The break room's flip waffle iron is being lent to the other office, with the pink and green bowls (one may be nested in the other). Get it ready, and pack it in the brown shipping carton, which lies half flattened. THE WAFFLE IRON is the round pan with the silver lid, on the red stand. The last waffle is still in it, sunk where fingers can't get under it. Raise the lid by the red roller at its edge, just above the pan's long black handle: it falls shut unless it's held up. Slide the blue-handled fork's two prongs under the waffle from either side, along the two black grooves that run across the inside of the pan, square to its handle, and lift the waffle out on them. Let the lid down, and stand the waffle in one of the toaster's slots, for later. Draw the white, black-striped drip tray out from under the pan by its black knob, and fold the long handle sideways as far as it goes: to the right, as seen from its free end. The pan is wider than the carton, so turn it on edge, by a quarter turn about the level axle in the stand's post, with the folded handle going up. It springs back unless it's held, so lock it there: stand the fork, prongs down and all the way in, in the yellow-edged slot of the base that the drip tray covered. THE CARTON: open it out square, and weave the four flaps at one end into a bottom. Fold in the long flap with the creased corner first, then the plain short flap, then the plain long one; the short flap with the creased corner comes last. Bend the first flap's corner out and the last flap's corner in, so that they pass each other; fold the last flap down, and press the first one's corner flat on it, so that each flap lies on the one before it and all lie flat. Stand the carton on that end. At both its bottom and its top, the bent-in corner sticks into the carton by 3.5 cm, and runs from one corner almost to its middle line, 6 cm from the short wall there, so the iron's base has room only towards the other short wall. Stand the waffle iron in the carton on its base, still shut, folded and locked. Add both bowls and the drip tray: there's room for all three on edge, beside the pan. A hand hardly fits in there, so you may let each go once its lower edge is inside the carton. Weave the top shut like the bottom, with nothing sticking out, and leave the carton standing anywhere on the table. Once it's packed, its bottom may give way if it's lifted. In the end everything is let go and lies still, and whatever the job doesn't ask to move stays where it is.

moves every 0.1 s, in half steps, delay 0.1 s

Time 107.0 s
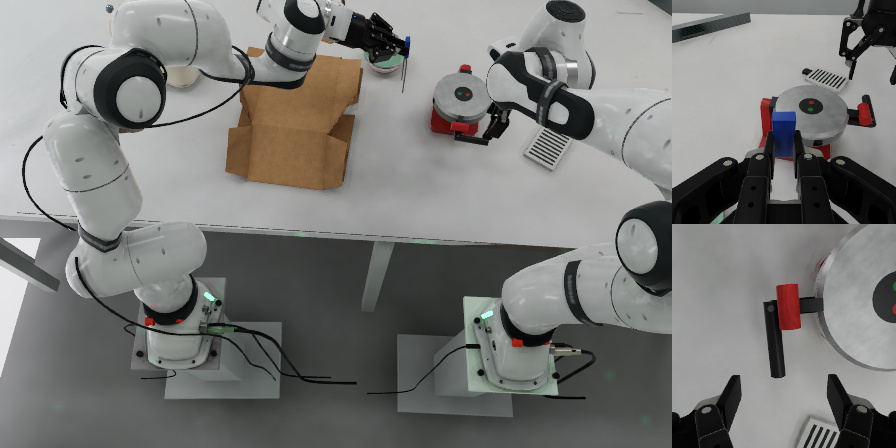C566 R592754426487599499529505596072e620651313 L543735467591542502502500400018e412670384

R515512511482552531500
R515514513481552529500
R513516515481552529500
R513518515479550529500
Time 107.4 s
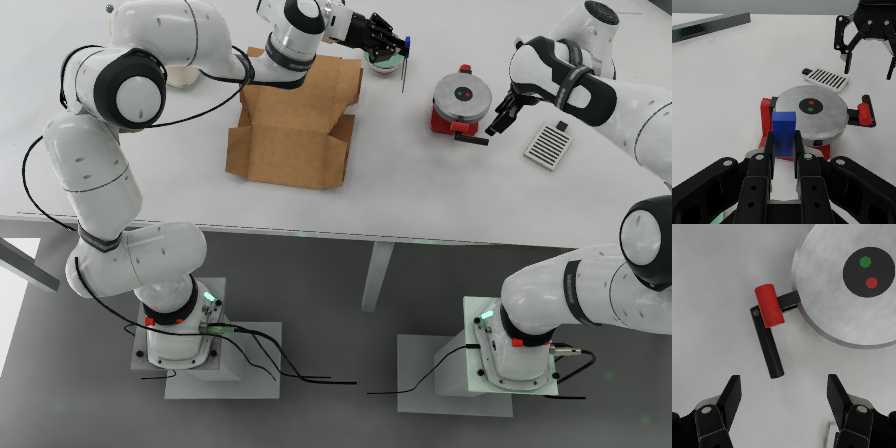C566 R595753427470596500548515586072e622651314 L543735467591542502502500400018e412670384

R513520517479550529500
R515520517479550529500
R515520519479552529500
R515520519479552529500
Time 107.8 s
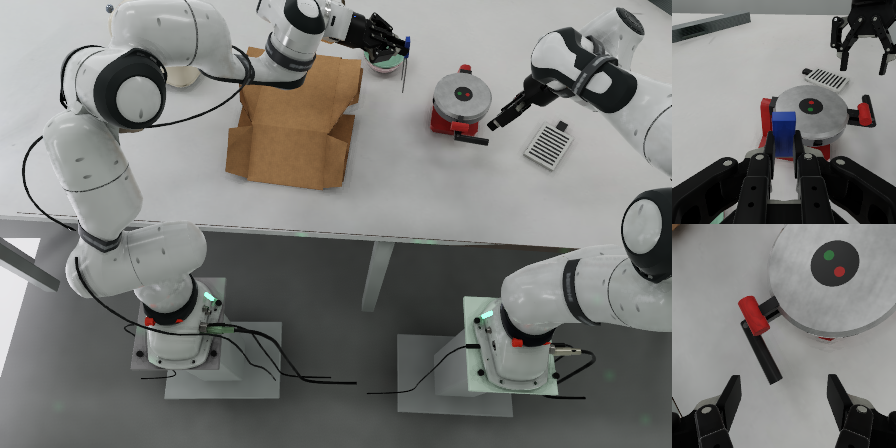C566 R597753429456590503562528573072e623651315 L543735467591542502502500400018e412670384

R515520517482552531500
R517522517482550531500
R517524517482550531500
R519524519481552529500
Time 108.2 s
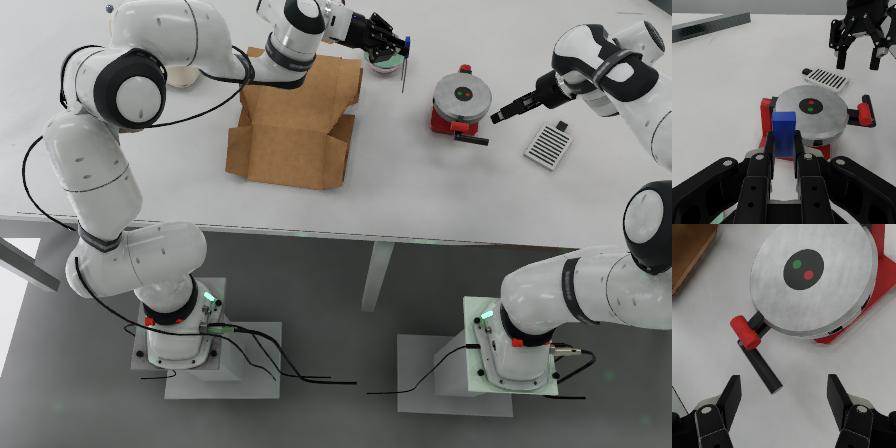C566 R599752432443582510571543556072e623651316 L543735467591542502502500400018e412670384

R519524519481552529500
R519524519481552529500
R519524519481552529500
R521524519481552529500
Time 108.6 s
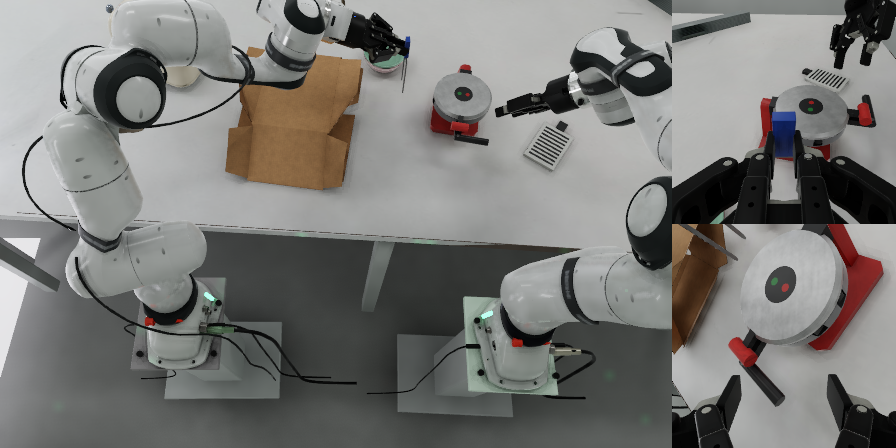C566 R601752434434573520574557537072e624651316 L543735467591542502502500400018e412670384

R521524519480552531500
R521524519480552531500
R523524519480552531500
R521528521482550531500
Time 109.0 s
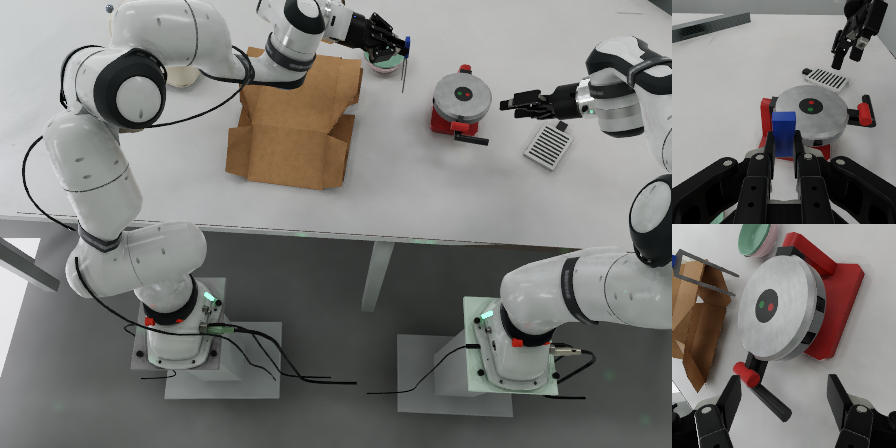C566 R603752437429563532570570517072e625651315 L543735467591542502502500400018e412670384

R517530523482550531500
R508542530481542525500
R500552534483532519500
R492556536485524513500
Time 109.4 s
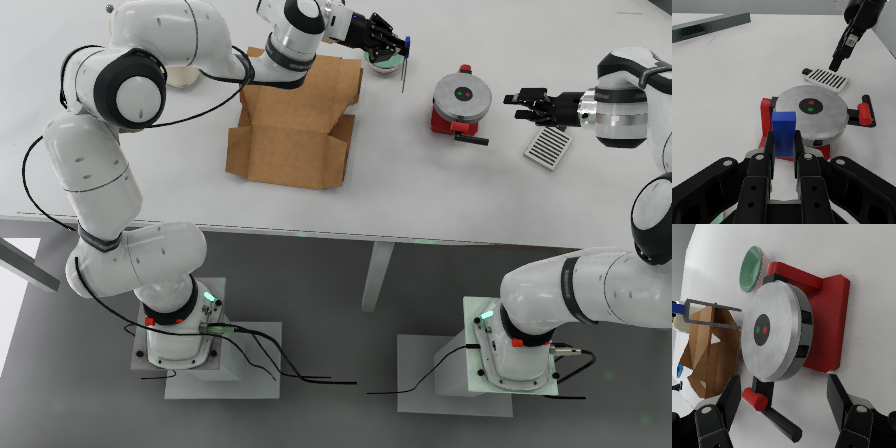C566 R605753440428554545560580500072e626651316 L543735467591542502502500400018e412670384

R494554530486516507500
R493552528490510501500
R497544528492506500500
R497538528494506498500
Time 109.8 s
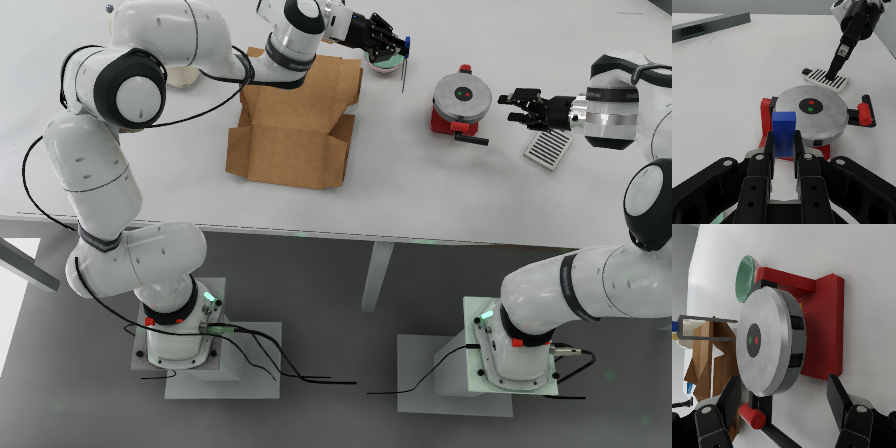C566 R603757443429552547556583494072e624651321 L543735467591542502502500400018e412670384

R499536528494506498500
R497536526494504498500
R497538526494504498500
R497538526494504498500
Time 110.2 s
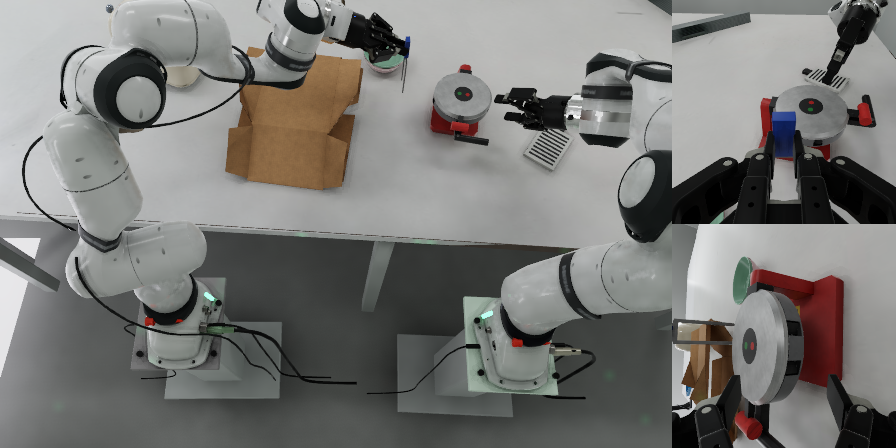C566 R602759444429552547556583493072e623651325 L543735467591542502502500400018e412670384

R499534524494504498500
R501530520494504498500
R503526518496504500500
R505522516496504500500
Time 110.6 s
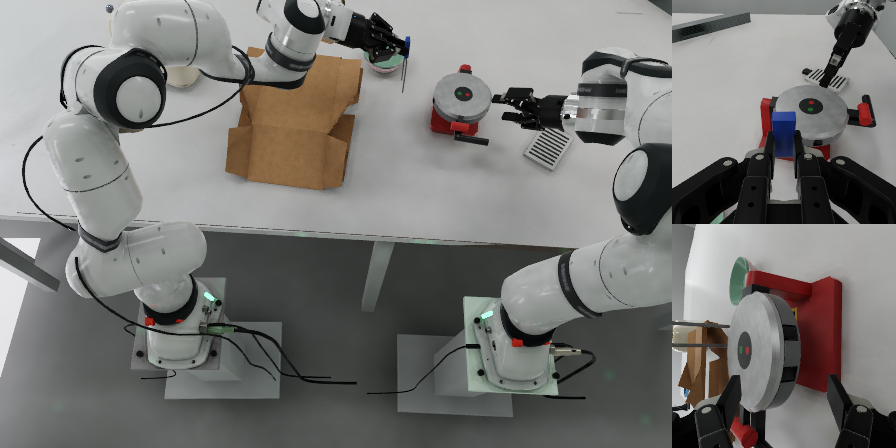C566 R601761446429553547556582493072e623651327 L543735467591542502502500400018e412670384

R505522514496504500500
R505522512496504500500
R505522512496504500500
R505522512494504500500
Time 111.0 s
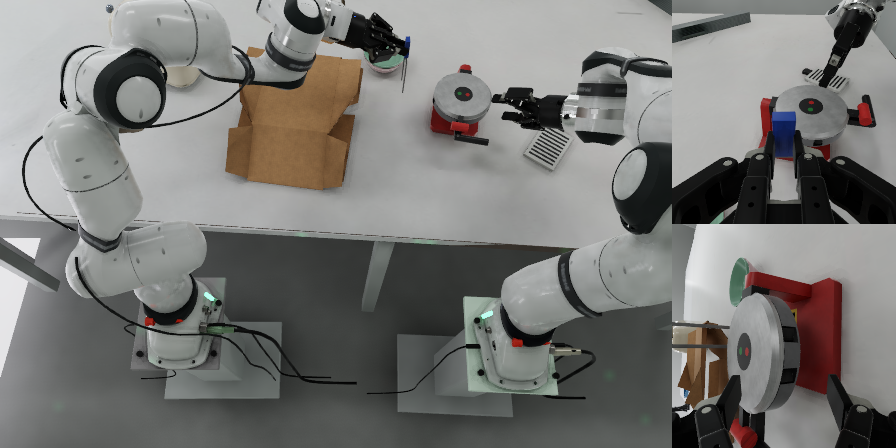C566 R601761446429553547556582493072e622651328 L543735467591542502502500400018e412670384

R505522512494504500500
R505522512494504500500
R505522512494504500500
R505522512494504500500
R505522512494504500500
R503520512494504500500
R501516510
R500508506
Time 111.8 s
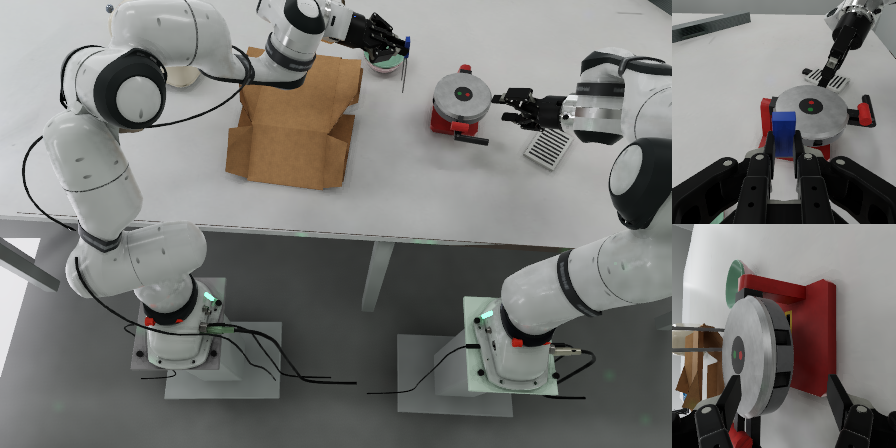C566 R602763447430553547556582491072e622651330 L543735467591542502502500400018e412670384

hold
hold
R498496500
R498496500
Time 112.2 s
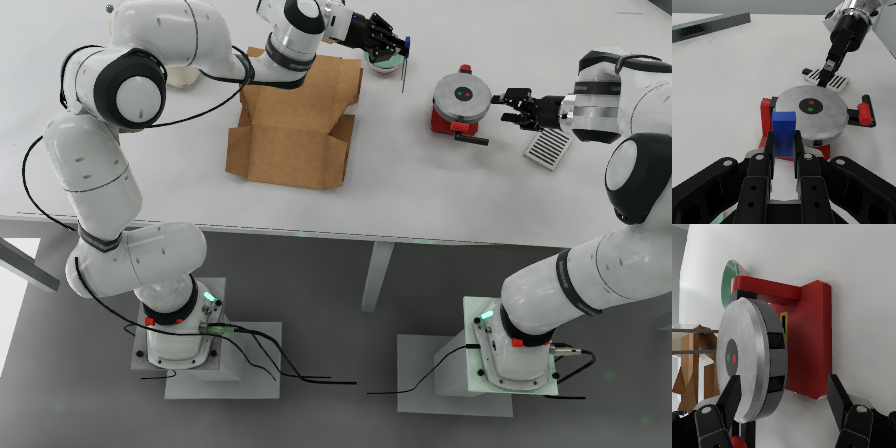C566 R602764448430554547557582490072e621651332 L543735467591542502502500400018e412670384

R498496500
R498496500
R498496500
R498496498
R498496498
R480496505
R462498510
R453498512
R450502511
R452506510
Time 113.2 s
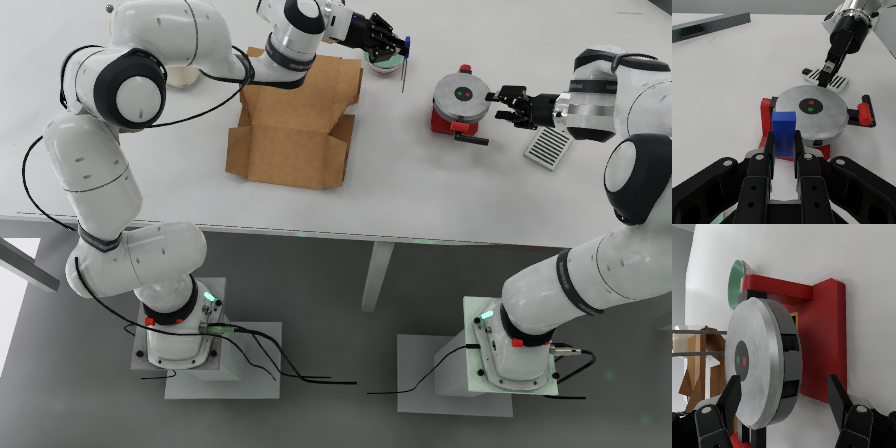C566 R597763449429552547555583490072e621651332 L543735467591542502502500400018e412670384

R456506510
R470508508
R486508505
R498506504
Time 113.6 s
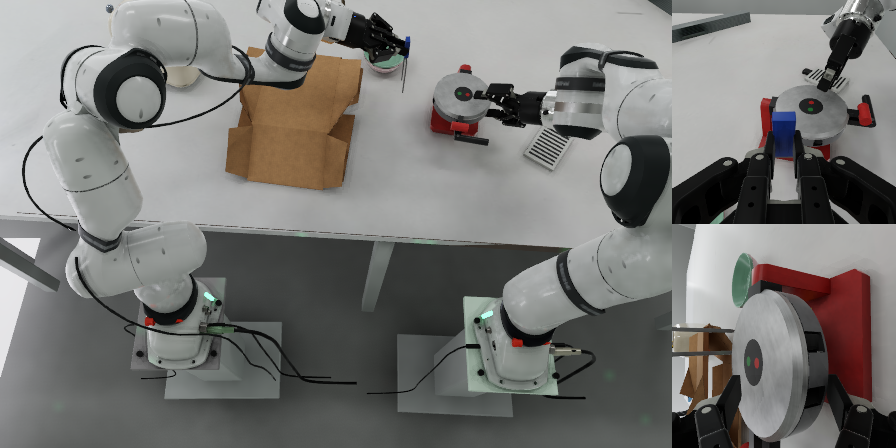C566 R590763450429552547555583491072e619651333 L543735467591542502502500400018e412670384

R502506504
R502496504
R500488502
R498478502
R498472500
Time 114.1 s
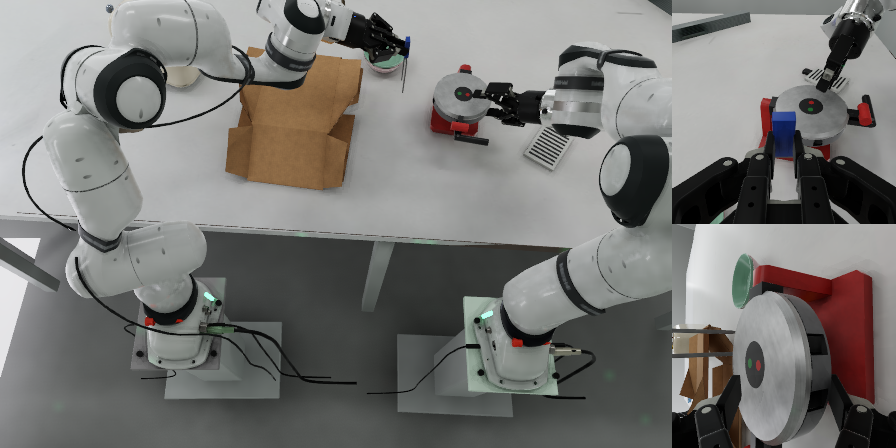C566 R590763451429552547555583490072e619651333 L543735467591542502502500400018e412670384

R496466496
R494458494
R494458492
R494462490
